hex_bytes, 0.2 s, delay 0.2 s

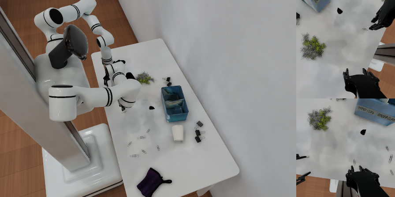R -160 1026 667, 0 100 0, 52 0 -85, 29. L -246 1026 863, -3 100 -3, -69 -5 -72, 62. Camera 1088, 0 82 58, 100 0 0

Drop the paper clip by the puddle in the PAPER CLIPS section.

8258199117E87F5825B567797C983D7EE7F08A8000
